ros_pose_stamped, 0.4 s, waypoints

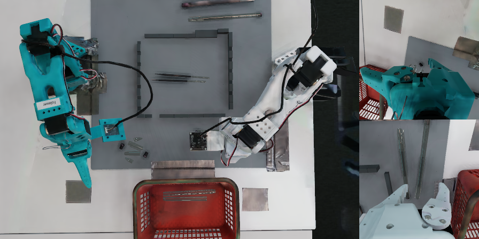R -153 -108 73, -7 7 -100, -100 -4 7, 41. L -173 175 99, -22 -4 -97, 94 27 -22, 92. Camera -117 -19 865, 1 2 -100, 5 -100 -2
right_pose: {position: {x: -0.1527, y: -0.1082, z: 0.0735}, orientation: {x: 0.721, y: -0.691, z: -0.050, w: 0.001}}
right_gripper: {position: 0.0411}
left_pose: {position: {x: -0.1725, y: 0.1752, z: 0.0987}, orientation: {x: -0.597, y: -0.795, z: 0.083, w: 0.075}}
left_gripper: {position: 0.0916}

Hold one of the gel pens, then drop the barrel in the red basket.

right_pose: {position: {x: -0.1359, y: -0.0970, z: 0.0487}, orientation: {x: 0.740, y: -0.672, z: -0.034, w: -0.004}}
right_gripper: {position: 0.0203}
left_pose: {position: {x: -0.1484, y: 0.1482, z: 0.0916}, orientation: {x: -0.521, y: -0.839, z: 0.128, w: 0.093}}
left_gripper: {position: 0.0737}
